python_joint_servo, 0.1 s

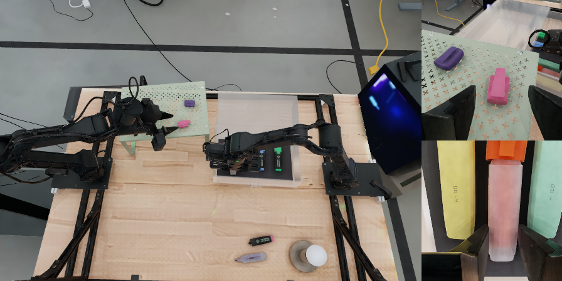R joints -4 121 86 -53 3 88, 40 -66 23, 5 1 -100, -5 -100 -1, 24. L joints 25 57 35 -7 1 0, 140 155 200, 35 -79 -50, -91 -41 1, 45. Camera -292 5 1032, 40 2 -91, 3 -100 -1
right.servo_j([-0.074, 2.120, 1.497, -0.927, 0.053, 1.535])
right.gripper.move(0.024)
left.servo_j([0.438, 1.002, 0.606, -0.123, 0.025, 0.002])
left.gripper.move(0.045)

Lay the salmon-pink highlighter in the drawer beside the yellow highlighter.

right.servo_j([-0.079, 2.121, 1.498, -0.926, 0.054, 1.533])
right.gripper.move(0.000)
left.gripper.move(0.046)
